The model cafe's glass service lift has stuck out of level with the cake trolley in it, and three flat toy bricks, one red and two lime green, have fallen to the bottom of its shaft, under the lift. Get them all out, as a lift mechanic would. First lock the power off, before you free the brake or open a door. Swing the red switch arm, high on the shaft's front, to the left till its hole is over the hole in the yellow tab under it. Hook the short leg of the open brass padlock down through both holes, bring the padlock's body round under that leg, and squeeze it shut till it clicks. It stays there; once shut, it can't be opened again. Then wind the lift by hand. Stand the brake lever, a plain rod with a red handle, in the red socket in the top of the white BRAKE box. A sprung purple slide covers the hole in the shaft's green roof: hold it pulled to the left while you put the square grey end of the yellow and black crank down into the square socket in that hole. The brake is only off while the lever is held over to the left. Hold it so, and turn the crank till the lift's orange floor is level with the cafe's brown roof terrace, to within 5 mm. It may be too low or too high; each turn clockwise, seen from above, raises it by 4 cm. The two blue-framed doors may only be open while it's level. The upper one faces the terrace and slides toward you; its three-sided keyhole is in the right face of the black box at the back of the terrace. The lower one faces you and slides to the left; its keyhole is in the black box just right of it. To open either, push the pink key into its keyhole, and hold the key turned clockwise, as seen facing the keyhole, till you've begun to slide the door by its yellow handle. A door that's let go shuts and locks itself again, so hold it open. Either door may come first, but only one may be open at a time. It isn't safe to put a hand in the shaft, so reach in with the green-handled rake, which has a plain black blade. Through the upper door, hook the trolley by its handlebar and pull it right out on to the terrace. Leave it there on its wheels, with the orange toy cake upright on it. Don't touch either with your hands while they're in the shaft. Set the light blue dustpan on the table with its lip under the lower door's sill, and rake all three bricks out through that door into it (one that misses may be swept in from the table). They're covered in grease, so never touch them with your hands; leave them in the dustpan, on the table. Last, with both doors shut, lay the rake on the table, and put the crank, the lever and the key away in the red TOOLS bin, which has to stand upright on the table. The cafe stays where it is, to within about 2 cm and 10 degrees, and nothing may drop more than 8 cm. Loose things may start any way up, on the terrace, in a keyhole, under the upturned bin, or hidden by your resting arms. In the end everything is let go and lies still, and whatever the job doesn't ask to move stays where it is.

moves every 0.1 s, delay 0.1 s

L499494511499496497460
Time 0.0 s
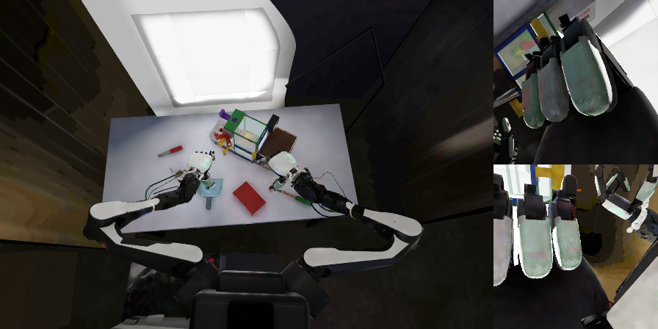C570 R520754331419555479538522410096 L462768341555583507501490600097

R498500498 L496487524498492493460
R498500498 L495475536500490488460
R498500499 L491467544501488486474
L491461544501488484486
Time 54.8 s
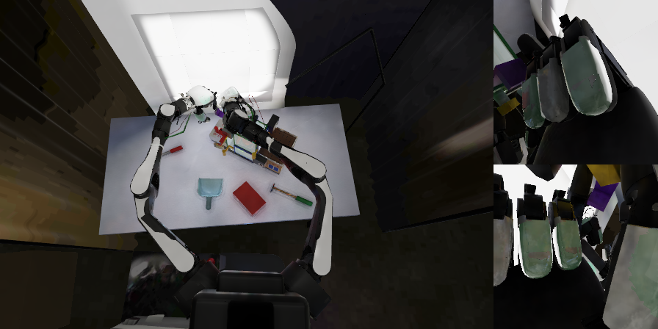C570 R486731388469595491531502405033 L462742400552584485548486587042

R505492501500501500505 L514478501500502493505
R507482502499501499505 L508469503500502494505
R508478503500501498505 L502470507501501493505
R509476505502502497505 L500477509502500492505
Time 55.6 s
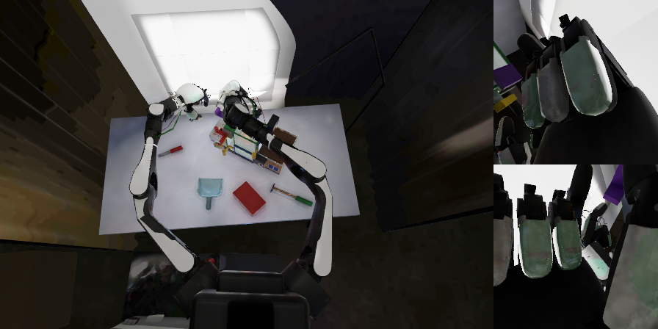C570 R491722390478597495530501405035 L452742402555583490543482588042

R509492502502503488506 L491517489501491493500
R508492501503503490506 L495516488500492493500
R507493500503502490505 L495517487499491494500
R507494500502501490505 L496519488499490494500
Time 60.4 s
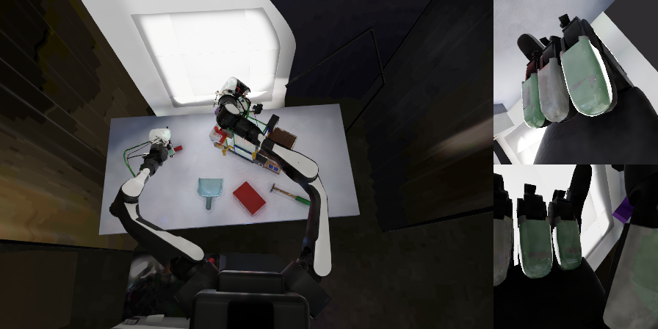C570 R496717391500600501527501404037 L407789381535592514469497595042

R500500500 L500500500500500500500
L500500500
L507502500500499497500
L514502502500498494500
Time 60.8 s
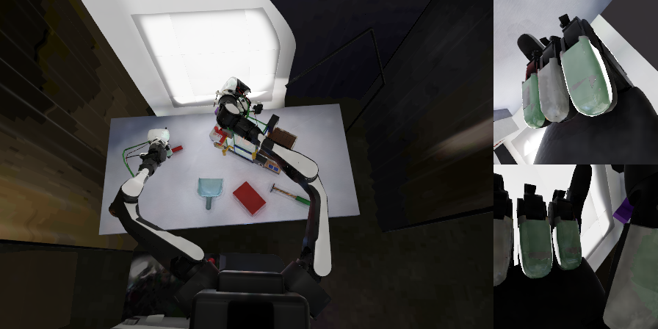C570 R496717391500600501526501404037 L403789380530595512472496596042

L518504502500498493500
L518504502500498492500
L519504502500498492500
L518504502500498493500
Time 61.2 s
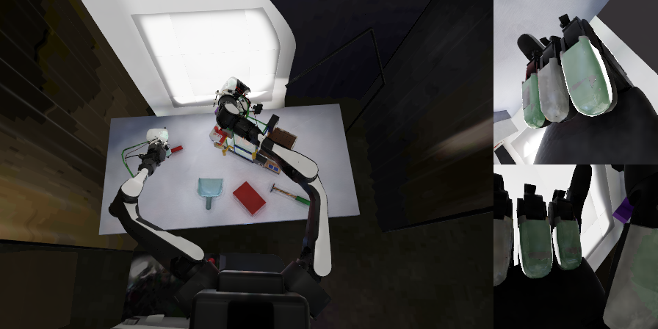C570 R496717391500600501526501404037 L402789380529595513472496596042

L519504502500498492500
L520504502500498492500
L519504502500499493500
L527504503501498489500
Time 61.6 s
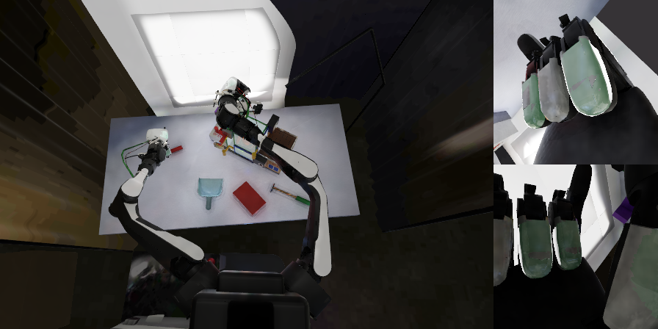C570 R496717391500600501526501404037 L402789380529595513472496596042

L533503503501497487500
L534503503500497487500
L530504503500497488500
L528504503500498489500
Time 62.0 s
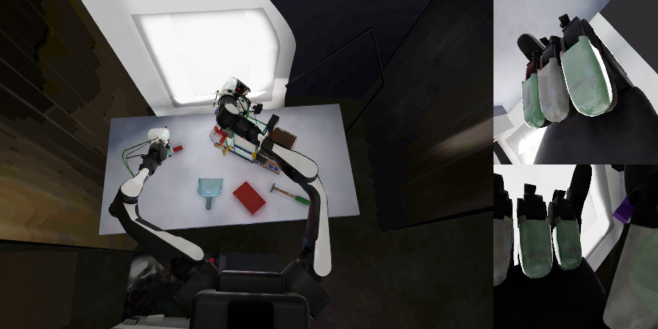C570 R496717391500600501526501404037 L405788381534593514469497595042

L528504502500498489500
L529503502500498489500
L530503502500498489500
L530503503500498489500
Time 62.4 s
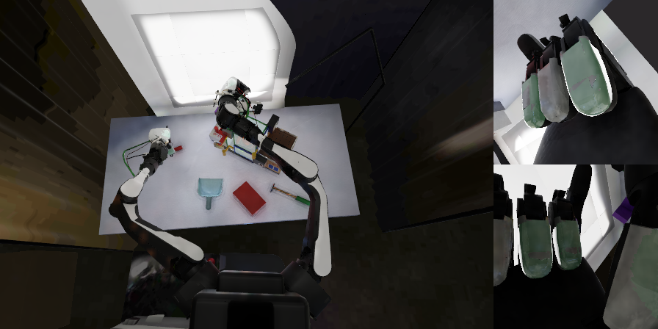C570 R496717391500600501526501404037 L407788381537592515468498595042

L529503503499498489500
L527504502499498490500
L525504502500498491500
L523504501500499492500
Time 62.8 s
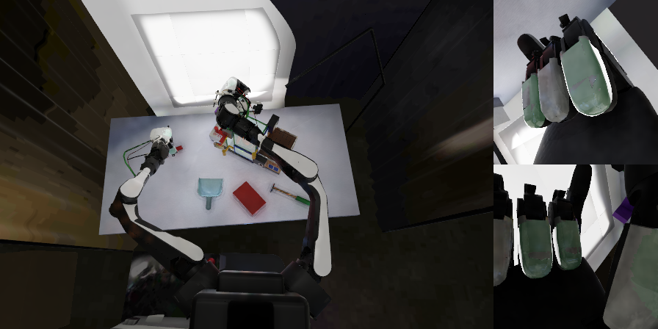C570 R496717391500600501526501404037 L410788381540591514467499594042

L523504501500499492500
L522504501500499492500
L521504501500499492500
L521503502500499492500
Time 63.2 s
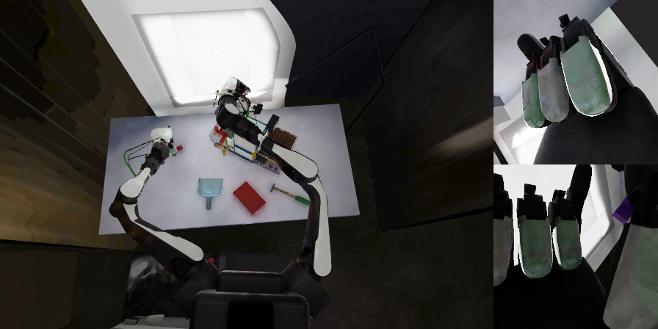C570 R496717391500600501526501404037 L410788381540590514467500595042

L521503502499498492500
L520504501499498493500
L522503502500499492500
L522504502500499492500
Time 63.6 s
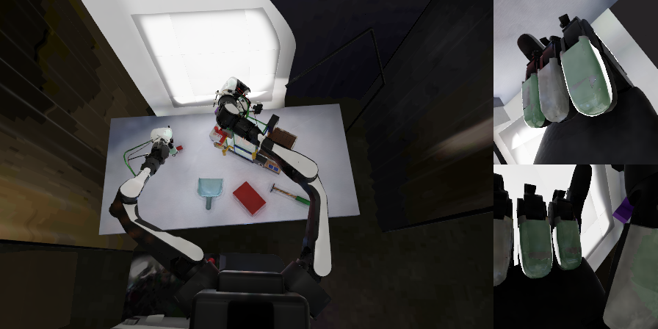C570 R496717391500600501526501404037 L410788381540591514467500594042

L521504501500499492500
L522504501500499492500
L521504501500499493500
L520503501500498492500
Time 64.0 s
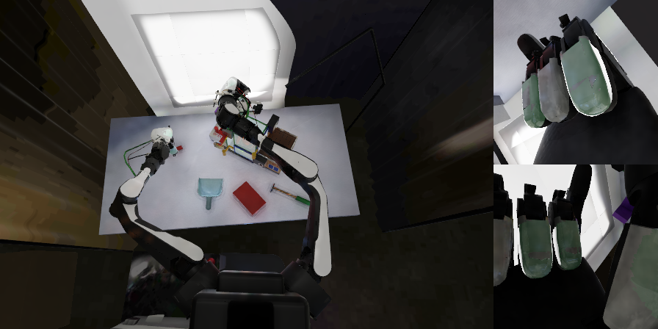C570 R496717391500600501526501404037 L411788381541590514467499595042

L520503501500498492500
L500500500500500500500
hold
L508501501500499496500
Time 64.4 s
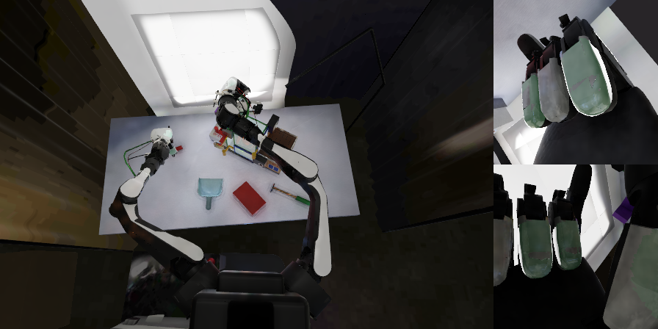C570 R496717391500600501526501404037 L409788381537592513469499595042

L515501502500498493500
L517503502500498493500
L518503502500498493500
L519503502500498493500
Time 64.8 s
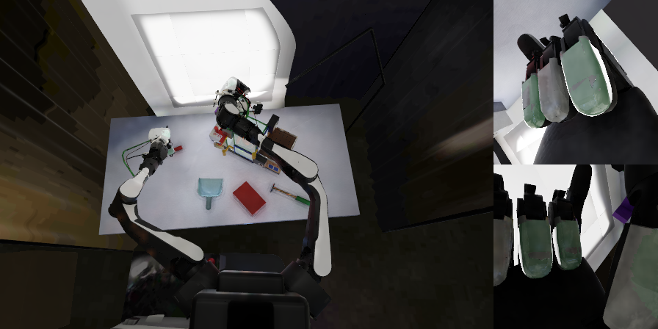C570 R496717391500600501526501404037 L407787381535593514469498595042

L519503502501498492500
L520503502501499492500
L518503502500499493500
L518503501500498493500
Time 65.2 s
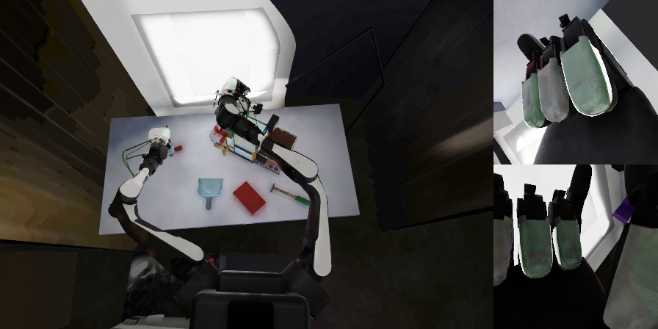C570 R496717391500600501526501404037 L407787381535593514469497595042

L519503501500498492500
L519503502500498492500
L518503502500499493500
L519503502500499492500
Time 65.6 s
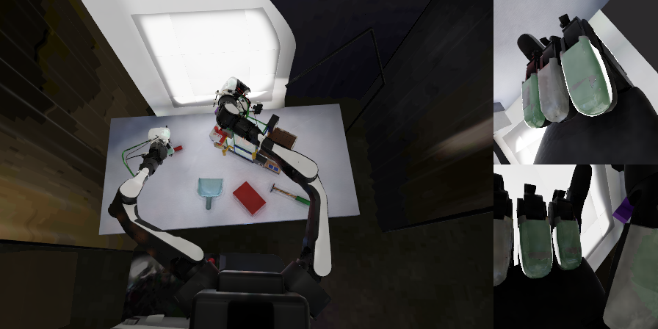C570 R496717391500600501526501404037 L406787381535593514469497595042

L519504502500498492500
L519504501500498493500
L519503502500498493500
L520504502500499492500
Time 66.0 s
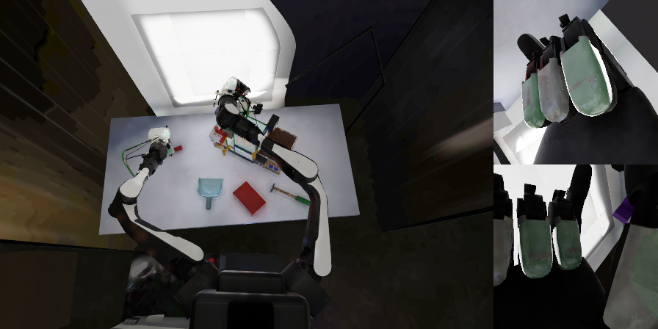C570 R496717391500600501526501404037 L406787381535593514469497595042

L520503502500499492500
L519504501500499493500
L519504501500498492500
L519504502500498492500
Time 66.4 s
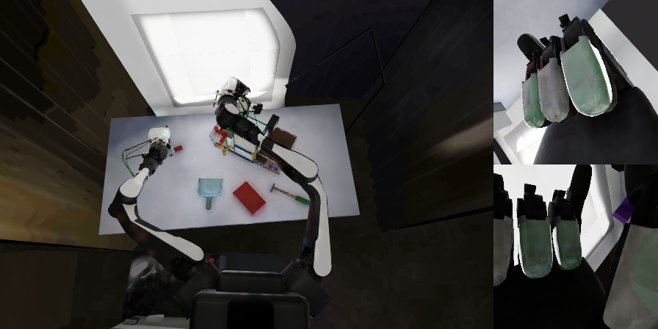C570 R496717391500600501526501404037 L406787381535593514469497595042

L523504502500498491500
L526505502500498490500
L525505501500498491500
L525505501500498491500
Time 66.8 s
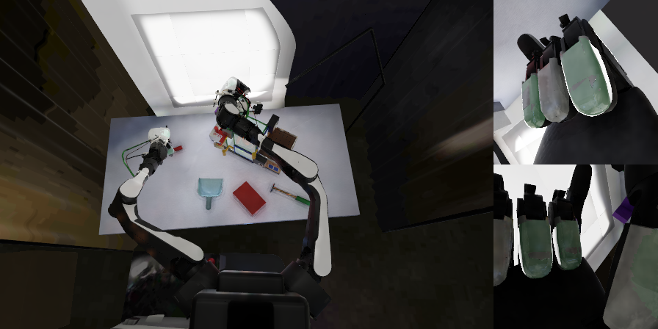C570 R496717391500600501526501404037 L406787381536592514468497595042

L528505502500499490500
L527505502500499490500
L527506502499499490500
L529506501499498490500
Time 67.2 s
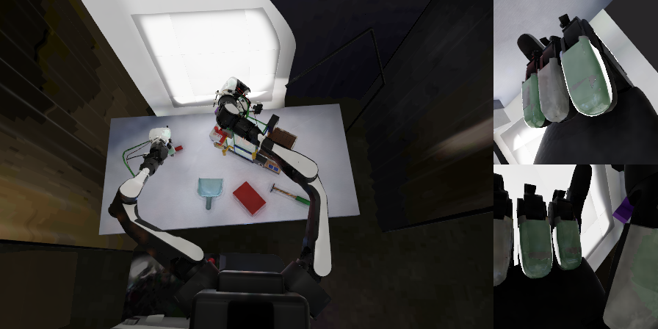C570 R496717391500600501526501404037 L408787381538591515468498595042

L528505502500498490500
L525504502500499490500
L523504501500499492500
L521504501500499493500
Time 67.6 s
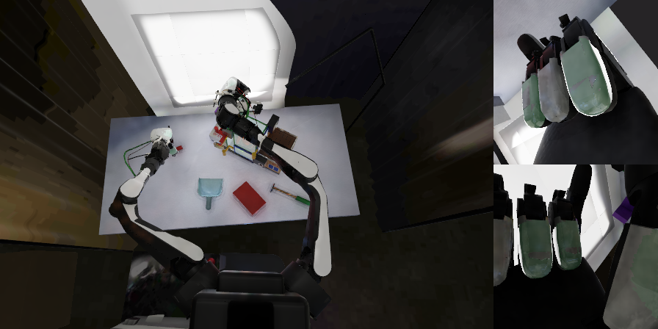C570 R496717391500600501526501404037 L410788381540590515467499595042

L522504501500498492500
L521504501500499492500
L521504501500499492500
L520504501499499493500
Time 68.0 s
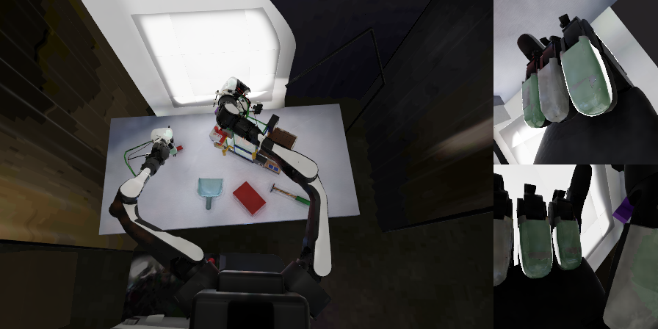C570 R496717391500600501526501404037 L411788381541590515467499595042

L520504501499498493500
L521503502500498492500
L522503502500499491500
L522503502500499492500
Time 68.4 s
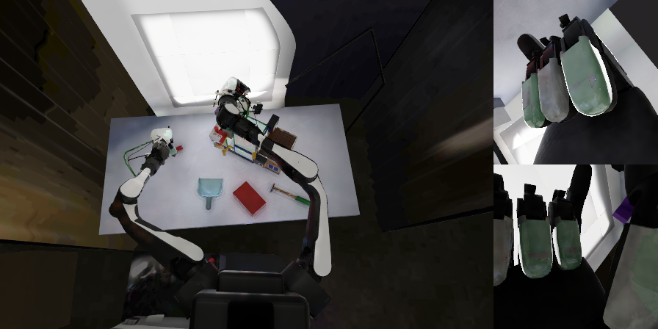C570 R496717391500600501526501404037 L410788381540591515467499594042

L520504501500499493500
L521504501500498492500
L500500500500500500500
hold
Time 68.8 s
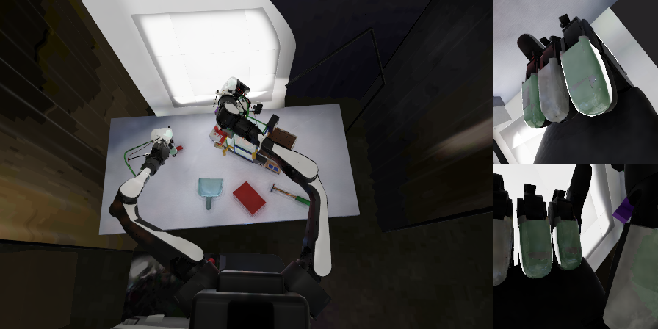C570 R496717391500600501526501404037 L410788381539591514468499595042

L508501500500499496500
L514502502500498494500
L517503502500498493500
L519503502500498492500
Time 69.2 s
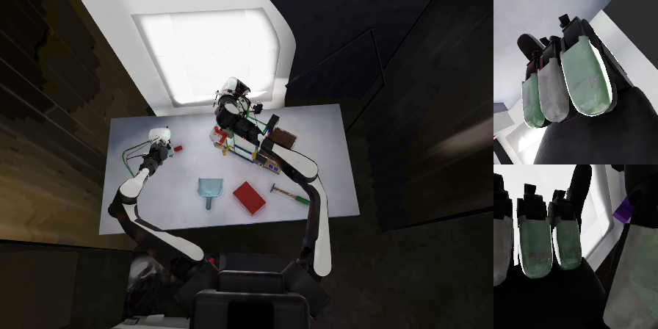C570 R496717391500600501526501404037 L406788380534593513470498595042

L519504502500498492500
L519504502500498492500
L521504502500498493500
L524504502500499493500
L525504502501499491500
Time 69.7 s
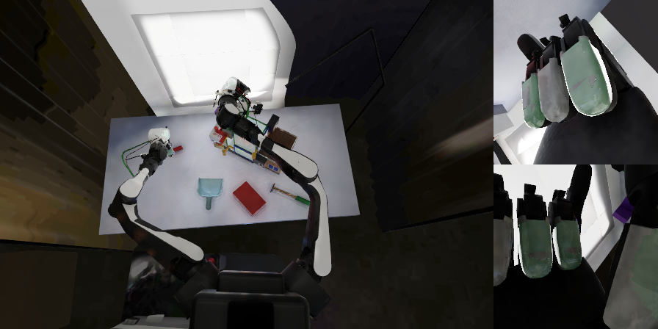C570 R496717391500600501526501404038 L406787380533593514469497595042

L523503502501498491500
L521504501500499493500
L521504501500499492500
L520504502500498492500
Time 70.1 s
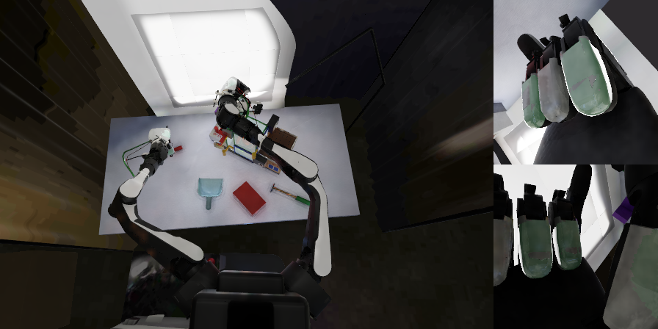C570 R496717391500600501526501404038 L407787381534593514469497595042

L520504502499498493500
L520504502500499492500
L522504502500499491500
L519504501500499493500
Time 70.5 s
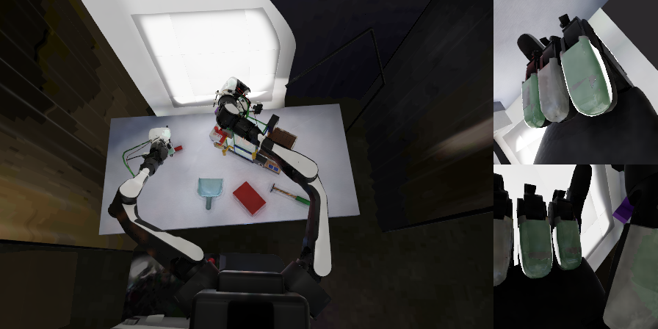C570 R496717391500600501526501404038 L407787381535593515469497595042

L520504501500498493500
L520504501500498493500
L521504501500498492500
L521504501500499492500
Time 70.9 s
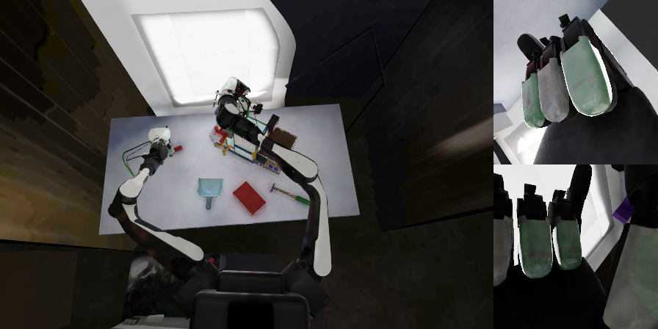C570 R496717391500600501526501404038 L406787381534593514469497595042

L500500500500500500500
hold
L508501501500498496500
L515502502501498493500
